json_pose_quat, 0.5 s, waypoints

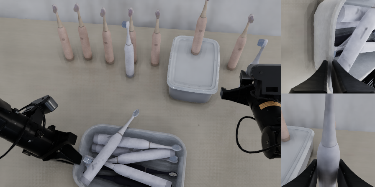R 459 -260 128, 93 8 -36, 9 -100 -1, 24. L 239 132 72, -5 -64 -77, -5 -76 64, 6. Camera -3 -40 727, 54 5 -84, 9 -100 0
{"right": {"position": [0.459, -0.260, 0.128], "rotation": [0.027, -0.825, -0.035, -0.563], "gripper": 0.024}, "left": {"position": [0.239, 0.132, 0.072], "rotation": [0.342, 0.939, -0.033, -0.017], "gripper": 0.006}}

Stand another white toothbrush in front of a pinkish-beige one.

{"right": {"position": [0.462, -0.261, 0.133], "rotation": [0.029, -0.817, -0.039, -0.574], "gripper": 0.009}, "left": {"gripper": 0.001}}
